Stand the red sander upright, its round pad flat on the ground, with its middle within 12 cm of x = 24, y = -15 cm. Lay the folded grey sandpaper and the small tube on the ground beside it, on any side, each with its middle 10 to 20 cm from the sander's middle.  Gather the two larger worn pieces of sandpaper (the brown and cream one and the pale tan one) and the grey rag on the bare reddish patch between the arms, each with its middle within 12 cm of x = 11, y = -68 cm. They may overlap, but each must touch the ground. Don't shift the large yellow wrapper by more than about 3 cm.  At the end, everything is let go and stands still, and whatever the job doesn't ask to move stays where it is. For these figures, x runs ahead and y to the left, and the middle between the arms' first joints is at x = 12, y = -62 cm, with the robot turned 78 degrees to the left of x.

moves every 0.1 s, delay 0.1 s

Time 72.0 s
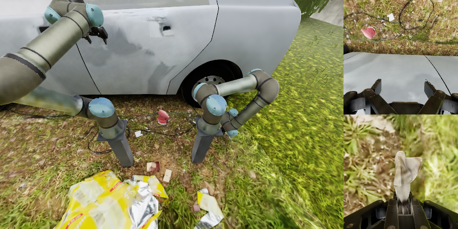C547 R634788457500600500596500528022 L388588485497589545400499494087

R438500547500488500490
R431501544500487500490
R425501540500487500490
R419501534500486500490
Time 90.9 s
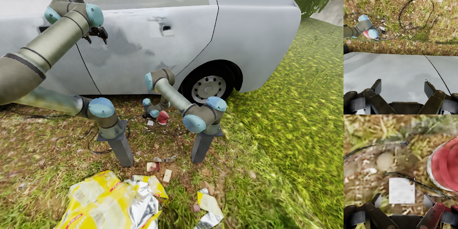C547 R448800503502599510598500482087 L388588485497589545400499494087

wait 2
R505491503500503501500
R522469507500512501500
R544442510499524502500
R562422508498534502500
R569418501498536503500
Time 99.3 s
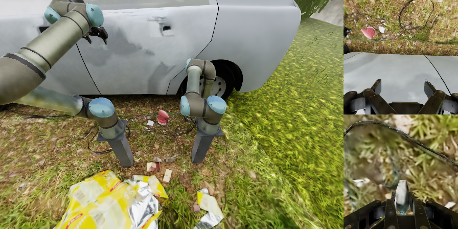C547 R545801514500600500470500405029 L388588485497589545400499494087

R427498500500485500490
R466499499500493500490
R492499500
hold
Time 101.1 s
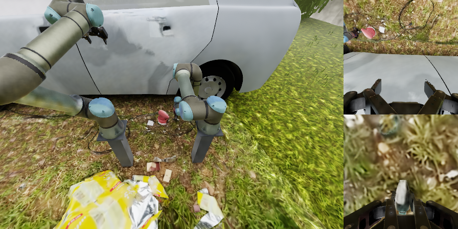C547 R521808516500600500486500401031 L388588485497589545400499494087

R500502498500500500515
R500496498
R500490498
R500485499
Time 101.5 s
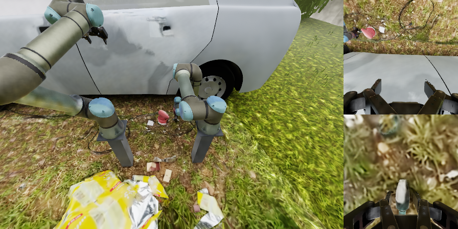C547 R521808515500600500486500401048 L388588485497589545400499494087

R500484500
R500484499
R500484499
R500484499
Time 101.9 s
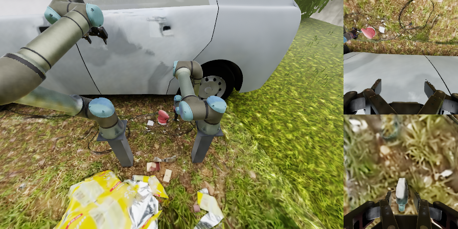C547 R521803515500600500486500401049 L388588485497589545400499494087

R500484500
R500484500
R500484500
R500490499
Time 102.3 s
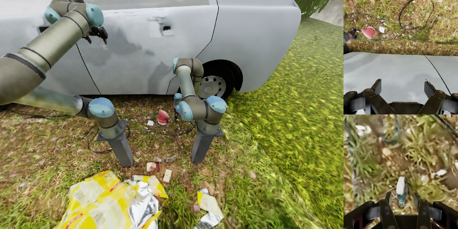C547 R521797515500600500486500401049 L388588485497589545400499494087

R500495499
hold
hold
hold
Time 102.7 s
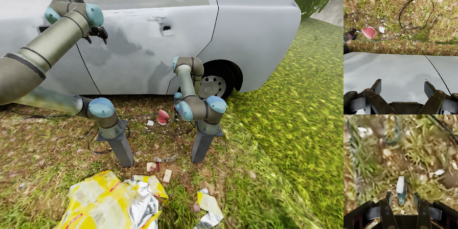C547 R521795515500600500486500401049 L388588485497589545400499494087

hold
hold
hold
hold
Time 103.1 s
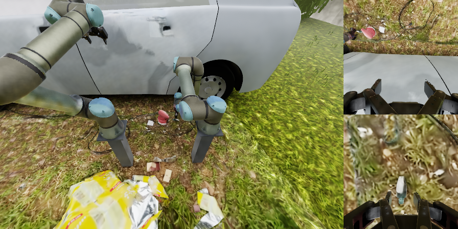C547 R521795515500600500486500401049 L388588485497589545400499494087

hold
hold
hold
hold
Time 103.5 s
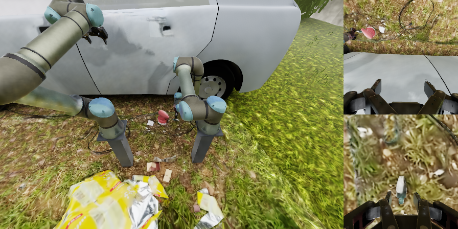C547 R521795515500600500486500401049 L388588485497589545400499494087

hold
hold
hold
hold
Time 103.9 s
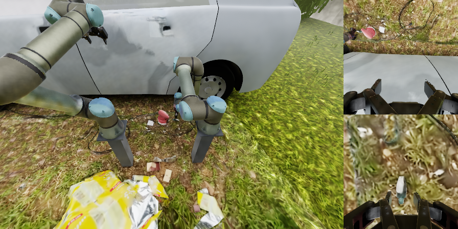C547 R521795515500600500486500401049 L388588485497589545400499494087

done
